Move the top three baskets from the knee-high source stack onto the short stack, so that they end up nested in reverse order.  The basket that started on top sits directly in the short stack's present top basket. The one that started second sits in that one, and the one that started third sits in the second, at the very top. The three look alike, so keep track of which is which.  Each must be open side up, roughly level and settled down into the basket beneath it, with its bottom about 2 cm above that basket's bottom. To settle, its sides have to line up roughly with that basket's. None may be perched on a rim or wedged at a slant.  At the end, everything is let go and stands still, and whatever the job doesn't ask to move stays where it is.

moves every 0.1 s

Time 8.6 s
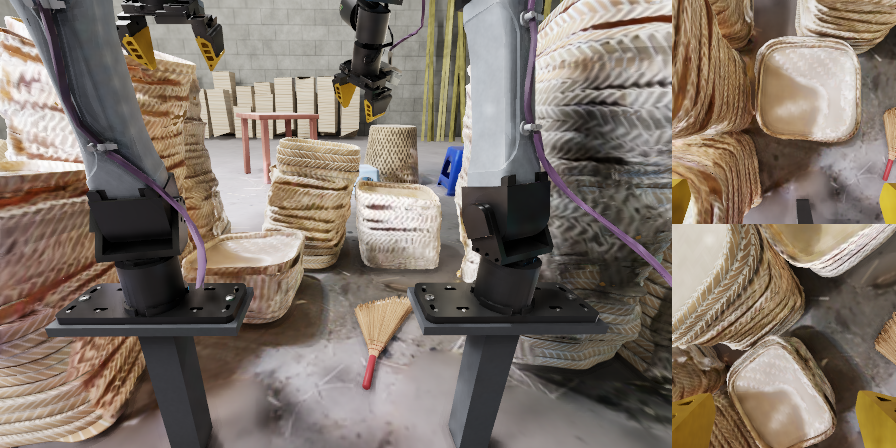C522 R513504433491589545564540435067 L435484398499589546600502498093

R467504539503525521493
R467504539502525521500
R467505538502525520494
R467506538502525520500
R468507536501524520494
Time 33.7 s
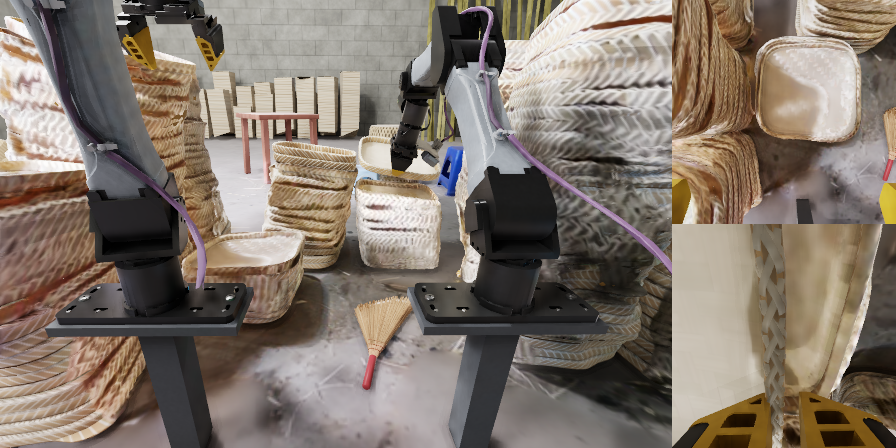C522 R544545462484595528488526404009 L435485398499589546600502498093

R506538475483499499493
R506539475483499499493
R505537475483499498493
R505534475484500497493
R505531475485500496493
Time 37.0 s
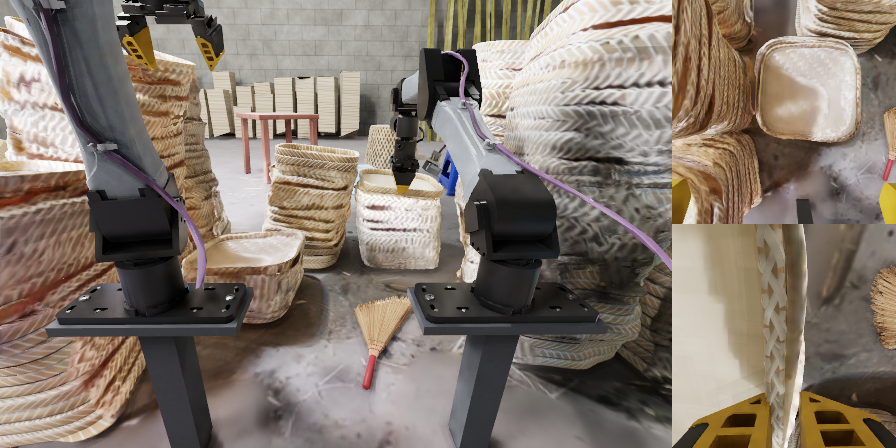C522 R547556454498600500494500400009 L435485398499589546600502498093

R500496504502505499493
R500495503502505499493
R500496503502505499493
R500496504502504499493
R500496504502503499493
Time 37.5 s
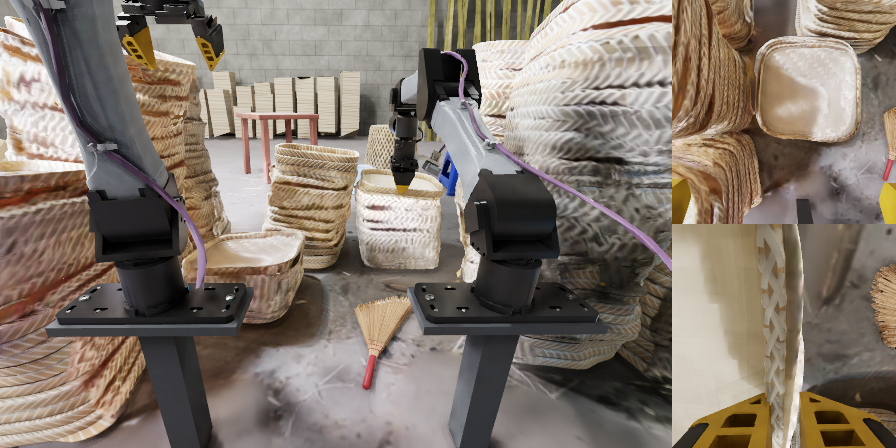C522 R547556454499600500491500400009 L435485398499589546600502498093

R501496503
R500496503
R500496503
R500496503
R500496503
R500496503
R498496504
R497496504
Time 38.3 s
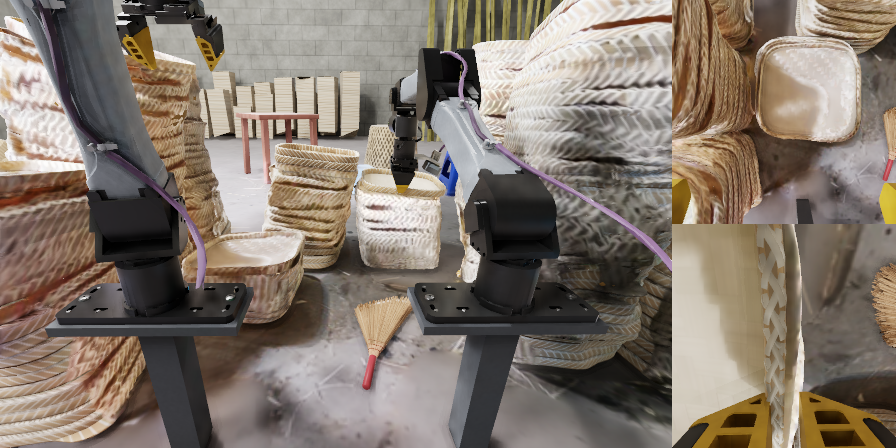C522 R547556454500600501489501401009 L435485398499589546600502498093

R495497504
R494498504
R494500504
R495502504
R495502504
R495502504
R495502504501500502509
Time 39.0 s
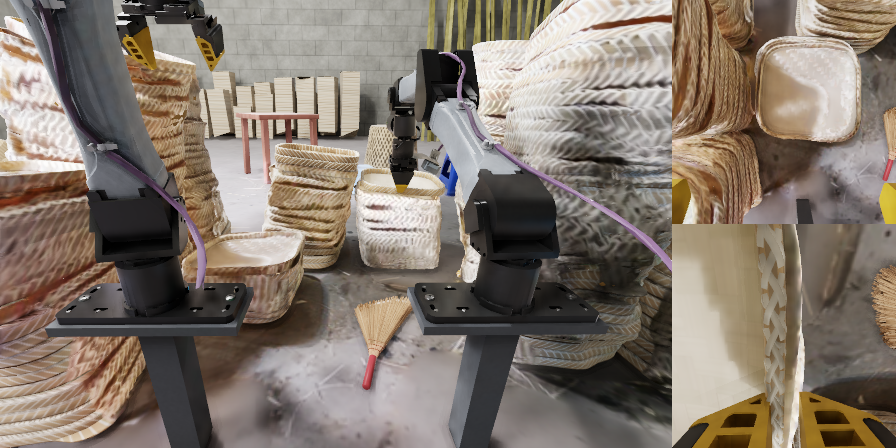C522 R547556455502600501490501401009 L435485398499589546600502498093

R495502504
R495501504
R496501502
R496501502
R497500501501500502514
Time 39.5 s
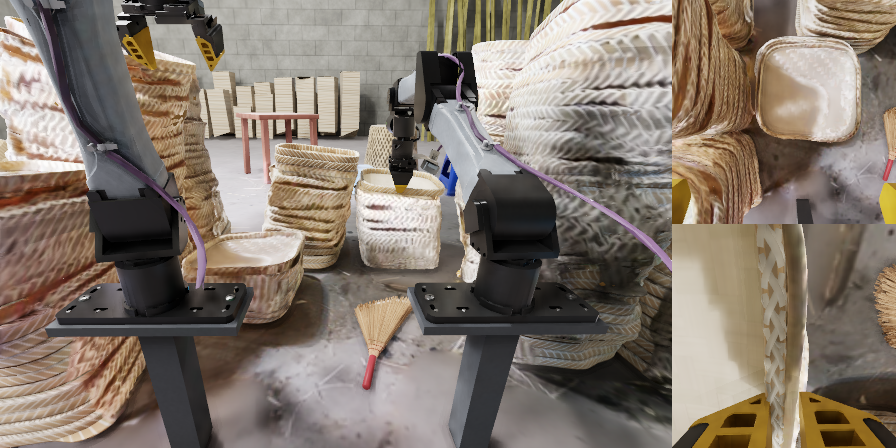C522 R546556455502600501490501401012 L435485398499589546600502498093

R497500501
R497501501501500502495
R498500501501500502488
R499500502501500502494
R500498502
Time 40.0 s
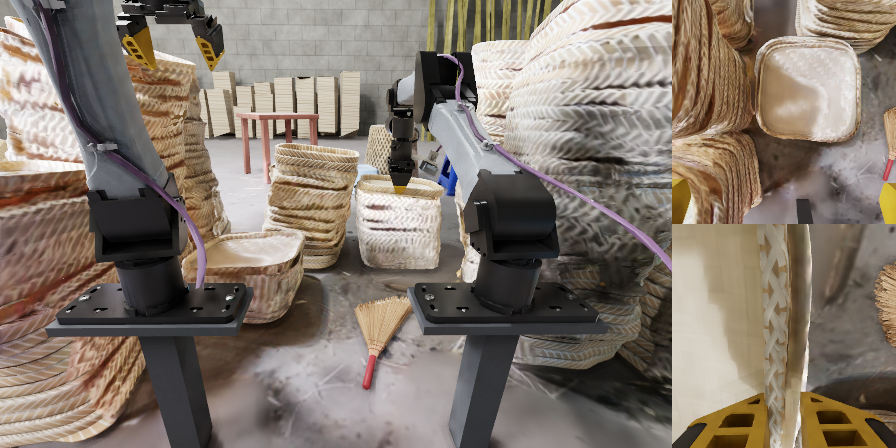C522 R546556455501600501490501401011 L435485398499589546600502498093

R500498501
R501498501
R501498501
R502497500
R502497500
R501497500
R501497500
R500497500500500500505
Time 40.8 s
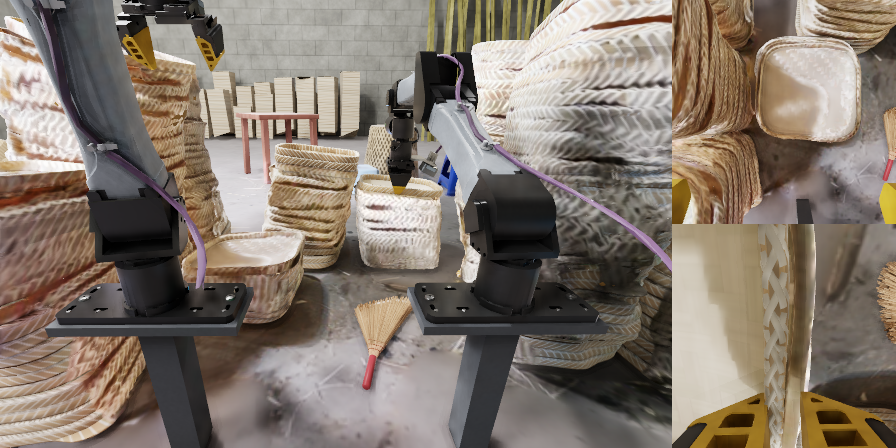C522 R545557456500600501490501401011 L435485398499589546600502498093

R500497500500500500505
R500497500
R501497500
R501497500
R501497500
R501497500500500499506
R500497500500500499506
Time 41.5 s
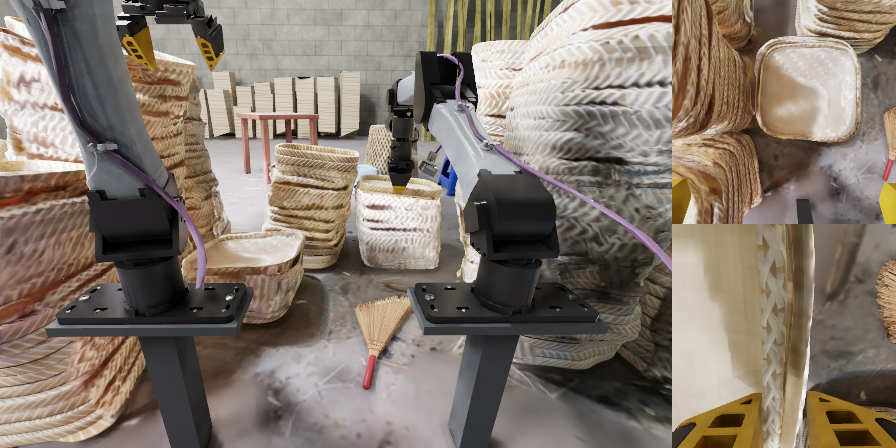C522 R545556456499600502490501401019 L435485398499589546600502498093

hold
hold
R501502499
R501502500
R501502500
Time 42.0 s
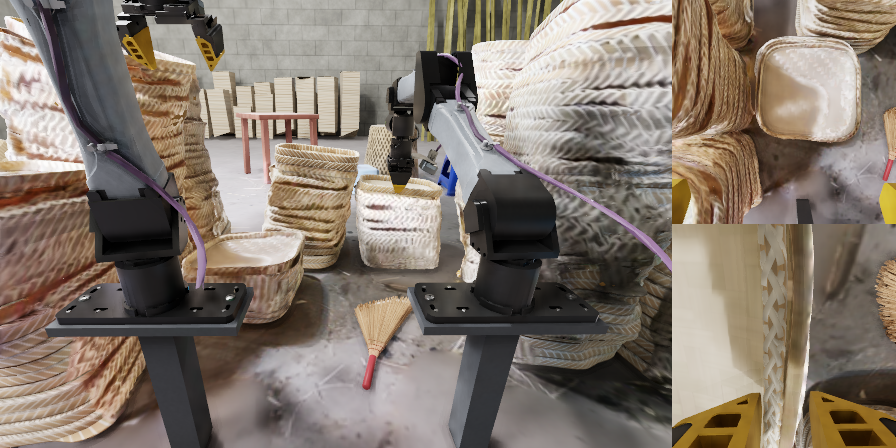C522 R545555456499600502490502401020 L435485398499589546600502498093

R501502500
R501504500
R501504500
R501504500
R501504500
R501504499
R501504499
R501504499
R501504499
R501504499
R500504499
R500504499
R501494502502500500514
R501484505504500501514
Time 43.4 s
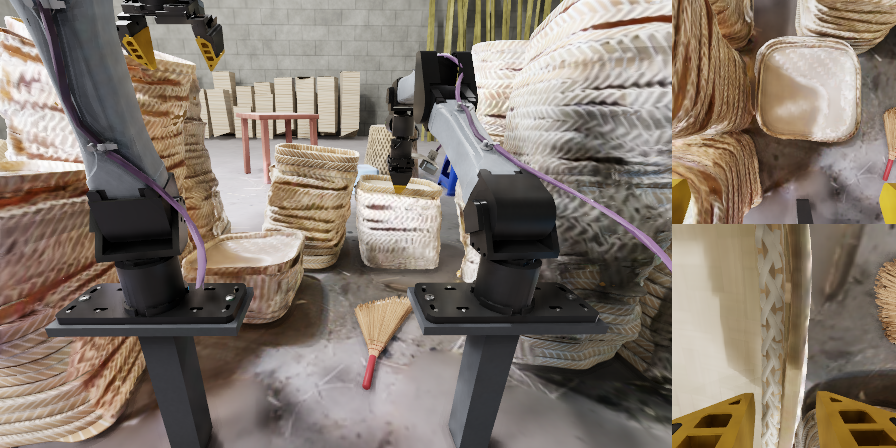C522 R545556455500600501490501401030 L435485398499589546600502498093

R498467506507500501514
R494451506510500501507
R475440505515499503508
R458430503519498505505
R460435504519498505507
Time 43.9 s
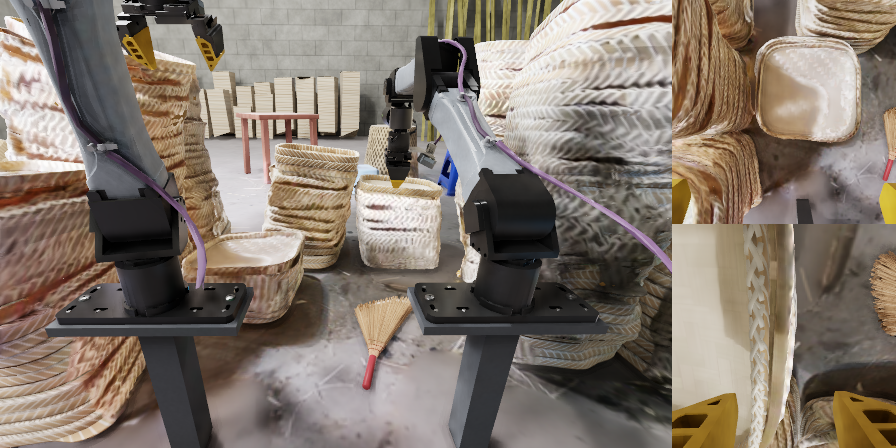C522 R540548453500600505491505401046 L435485398499589546600502498093

R456440510521498506505
R460451512520499506500
R458458509518500507500
R466460510517500507500
R461454511518499507500
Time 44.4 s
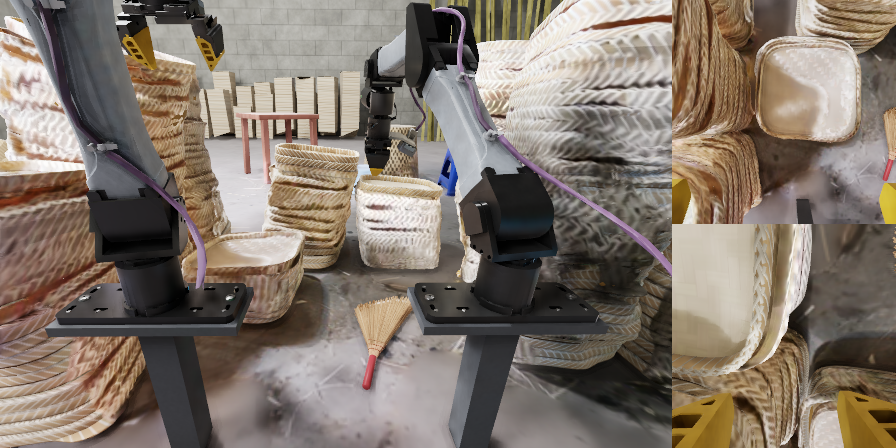C522 R527541453497599517493516402049 L435485398499589546600502498093

R458451512520499508500
R453449512521499508500
R461453510518499507500
R460453513519499507500
R461454514519500507500
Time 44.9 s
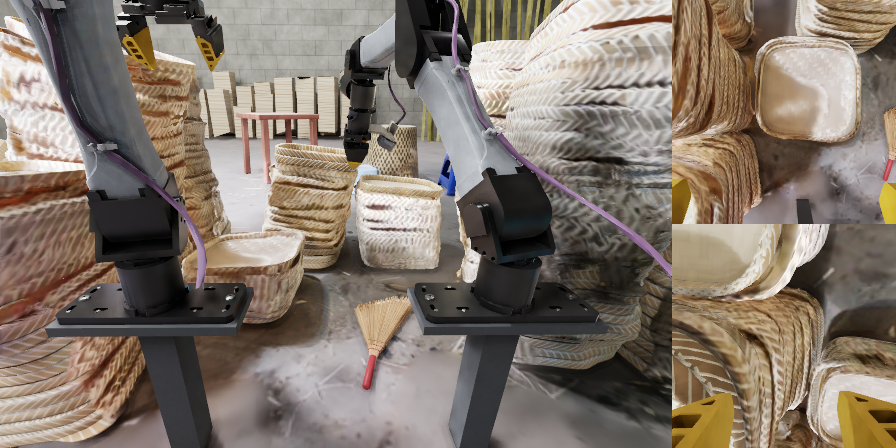C522 R513536454492596527494527404049 L435485398499589546600502498093

R456452516520500507500
R462453514519500506500
R462452516519500507500
R465451519520500507500
R467450520520501507500
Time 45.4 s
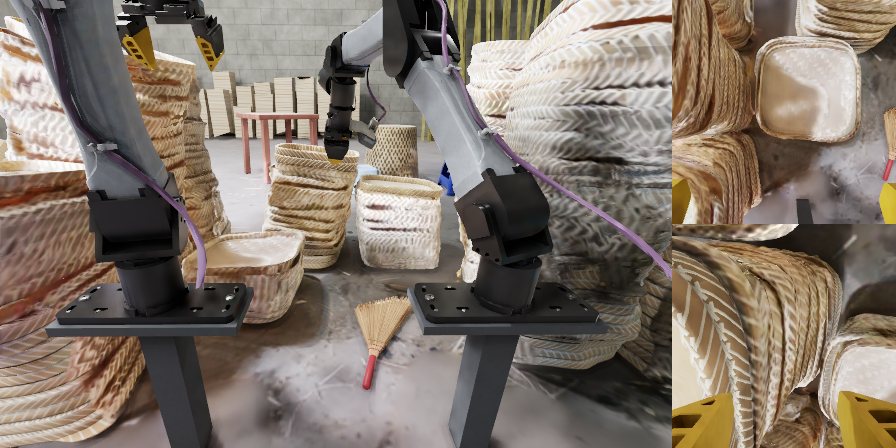C522 R500532456490593536494536407049 L435485398499589546600502498093

R468454519518500507500
R471459517516500507500
R479465516514500506500
R482473514512500505500
R483476513511500505500
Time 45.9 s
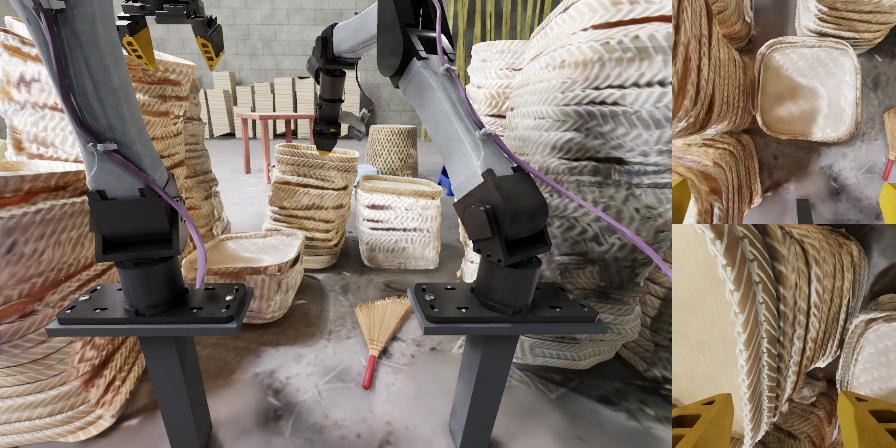C522 R494527458488589544493543410049 L435485398499589546600502498093

R481475513511500505500
R480475513511499505500
R479475514511499505500
R480477514511499505500
R482478513510499505500
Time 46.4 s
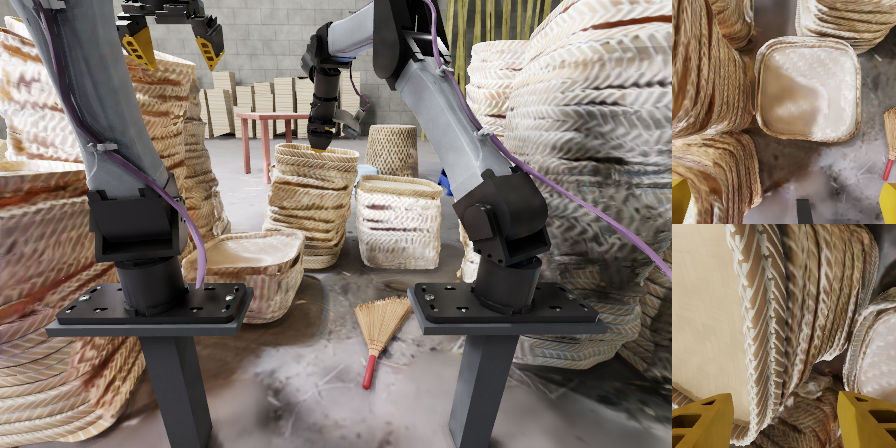C522 R490526459488588546493546411049 L435485398499589546600502498093

R485479512509499505500
R487478512509499504500
R488478512509499504500
R489479511509499504500
R489479509508499504500
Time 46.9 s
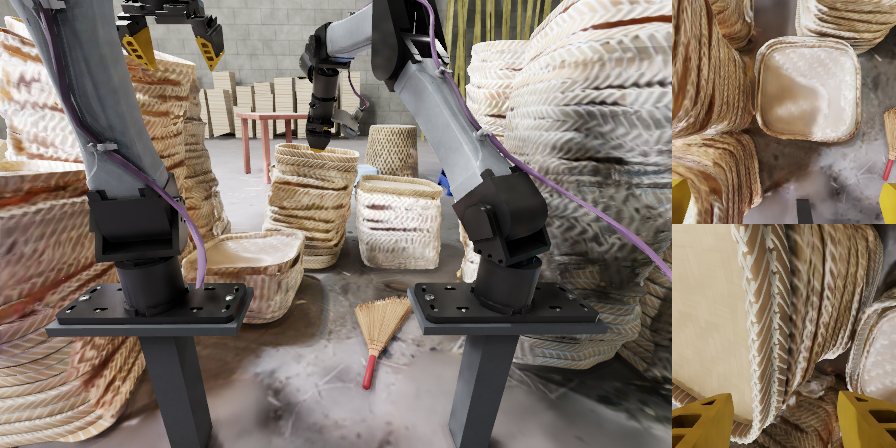C522 R489525459487587548493547412049 L435485398499589546600502498093

R489480509508499504500
R490481508507499504500
R493485507506500503500
R497490504504500502500
R499494502
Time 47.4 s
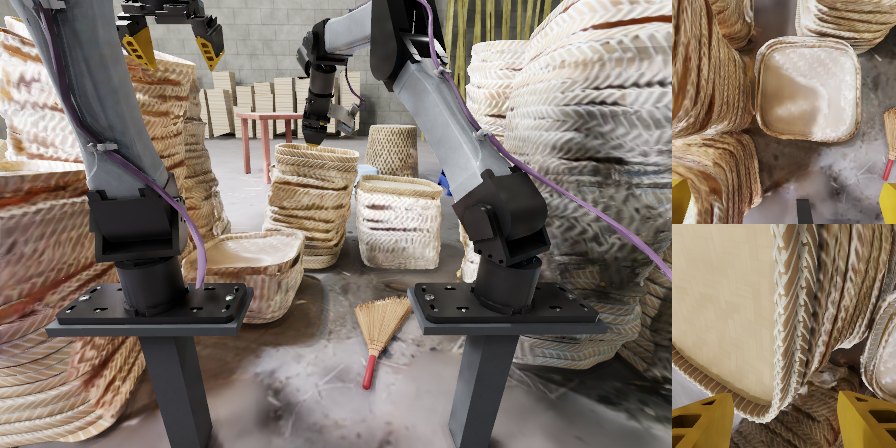C522 R487521462484583553492552415049 L435485398499589546600502498093

R500496500
R501497499
R501497498
R501497498
R501497498
R501497498
R501498498
R501498498
R501498498
R501498499
R501497499
R501497499
R501497499
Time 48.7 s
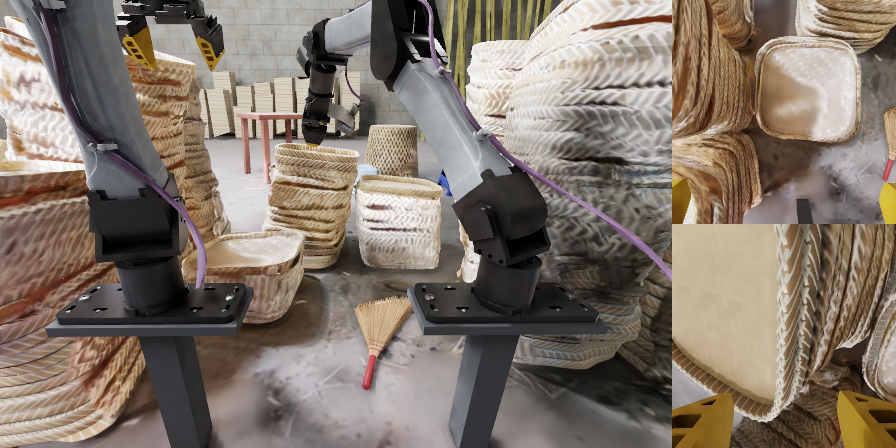C522 R487521462484583553492553415049 L435485398499589546600502498093

R501498499
hold
hold
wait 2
R500507504
R499512508501502499500
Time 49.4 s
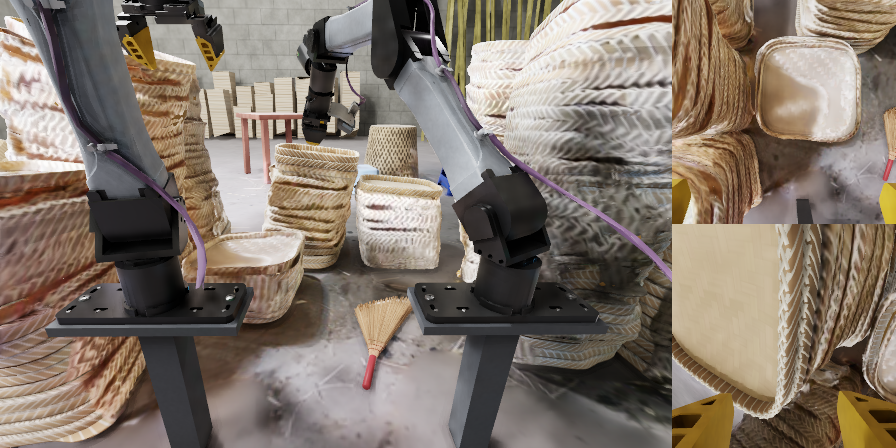C522 R487520462484583554492553416049 L435485398499589546600502498093

R498517512501501499495
R498524514500501499495
R498530515499501499491
R498534516498501499493
R498535515497501498500
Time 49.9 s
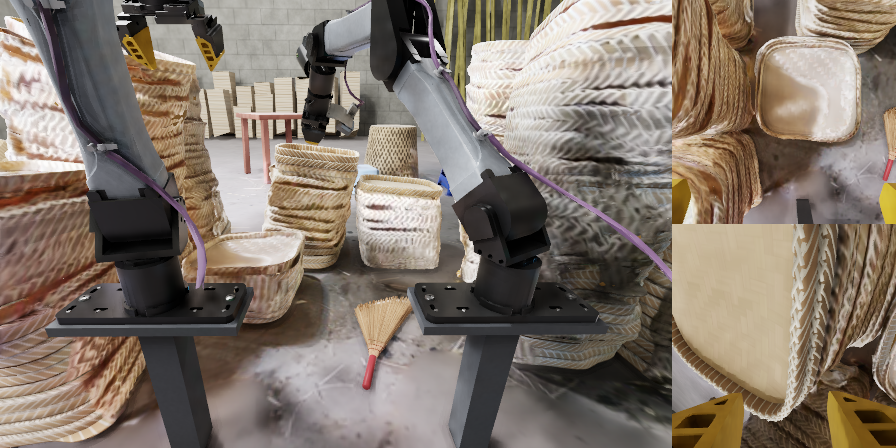C522 R486522464484582556491555417039 L435485398499589546600502498093

R498533514497500498493
R498527514498500499494
R499523512
R499523512499500499494
R498525513499500499494
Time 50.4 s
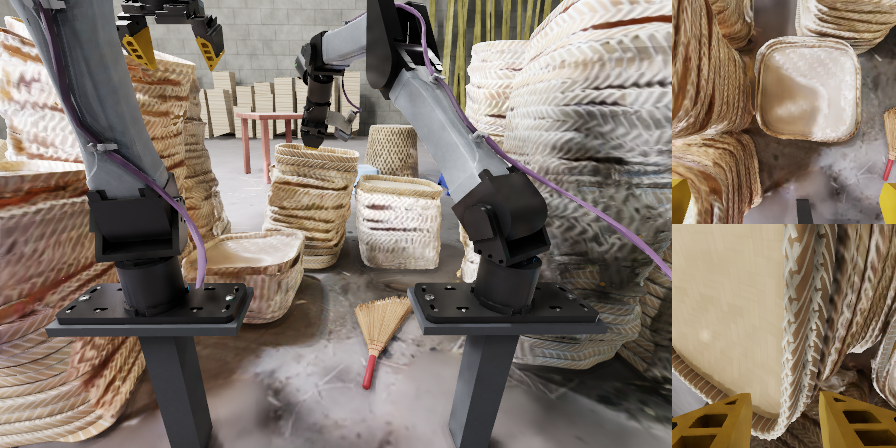C522 R485526466484582555491554416029 L435485398499589546600502498093

R498525513499500499494
R499525513
R500523511
R500521511
R500520510
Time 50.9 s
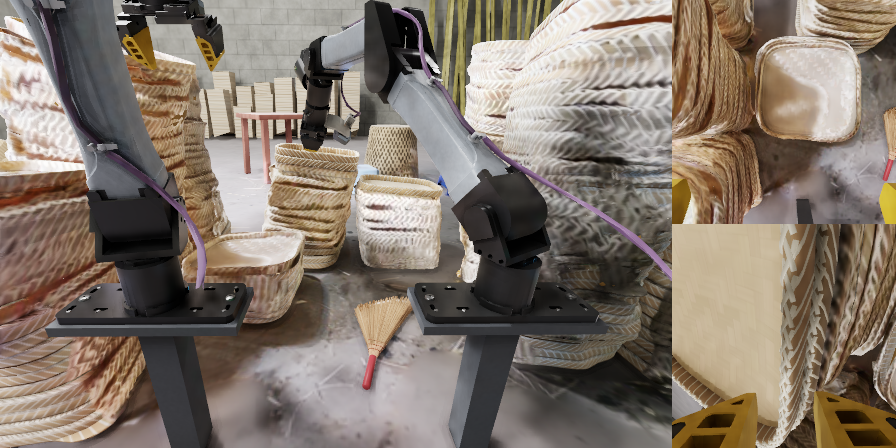C522 R485527467484582555491554416025 L435485398499589546600502498093

R500520510
R501520510
R501520510
R502519507
R503514504
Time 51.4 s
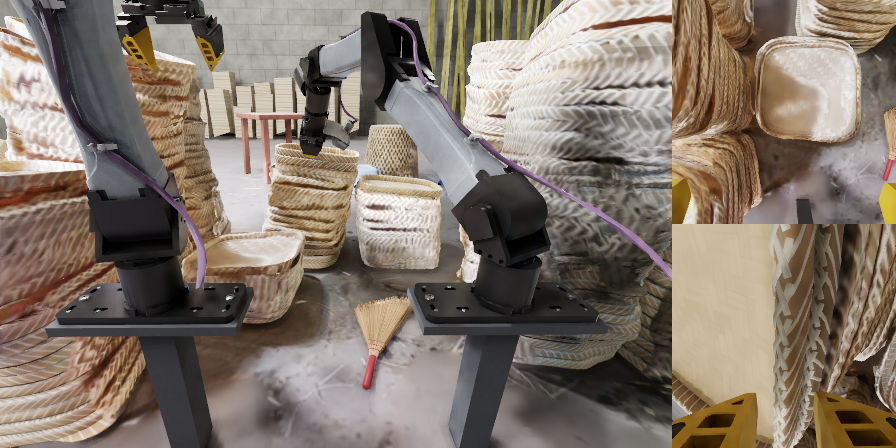C522 R484532469485583554491553416025 L435485398499589546600502498093

R503505503
R502499502
R500498501
hold
hold
